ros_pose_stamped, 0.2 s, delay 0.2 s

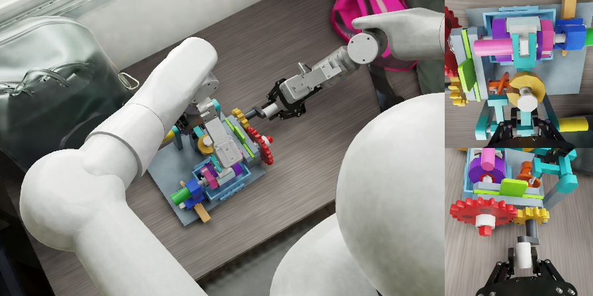R 400 -140 86, 14 71 -69, 97 5 25, 22. L 439 29 121, 0 0 -100, -5 100 0, 20. Camera 52 198 1220, 27 -16 -95, -51 -86 0
right_pose: {position: {x: 0.4002, y: -0.1403, z: 0.0864}, orientation: {x: -0.595, y: -0.700, z: -0.345, w: 0.192}}
right_gripper: {position: 0.0222}
left_pose: {position: {x: 0.4389, y: 0.0292, z: 0.1215}, orientation: {x: -0.025, y: 1.000, z: 0.001, w: 0.001}}
left_gripper: {position: 0.0202}

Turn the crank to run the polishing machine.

right_pose: {position: {x: 0.3950, y: -0.1393, z: 0.0805}, orientation: {x: -0.595, y: -0.699, z: -0.347, w: 0.192}}
right_gripper: {position: 0.0212}
left_pose: {position: {x: 0.4390, y: 0.0281, z: 0.1215}, orientation: {x: -0.025, y: 1.000, z: 0.001, w: 0.000}}
left_gripper: {position: 0.0194}
